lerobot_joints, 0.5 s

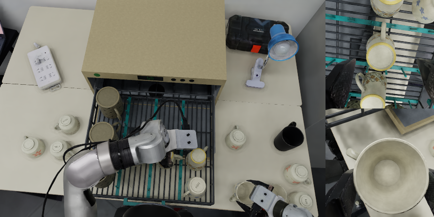R joints 40 -70 -37 -13 37 -2 64, 185 -262 112, 41 62 -67, 88 -46 12, 66. L joints -132 31 -88 14 -74 74 -52, 268 -21 211, 0 -23 -97, -99 -13 3, 71. Camera 78 -20 958, 40 3 -92, 7 -100 0
{"right_j1.pos": 40.4, "right_j2.pos": -69.6, "right_j3.pos": -36.8, "right_j4.pos": -13.5, "right_j5.pos": 36.9, "right_j6.pos": -1.6, "right_j7.pos": 63.9, "right_grip.pos": 80, "left_j1.pos": -132.2, "left_j2.pos": 31.2, "left_j3.pos": -87.8, "left_j4.pos": 13.9, "left_j5.pos": -73.8, "left_j6.pos": 74.4, "left_j7.pos": -51.6, "left_grip.pos": 86}

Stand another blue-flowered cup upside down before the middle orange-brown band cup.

{"right_j1.pos": 36.7, "right_j2.pos": -60.2, "right_j3.pos": -44.7, "right_j4.pos": -15.3, "right_j5.pos": 46.7, "right_j6.pos": -14.8, "right_j7.pos": 72.1, "right_grip.pos": 61, "left_j1.pos": -128.1, "left_j2.pos": 46.1, "left_j3.pos": -75.7, "left_j4.pos": 10.1, "left_j5.pos": -81.0, "left_j6.pos": 65.0, "left_j7.pos": -52.9, "left_grip.pos": 86}
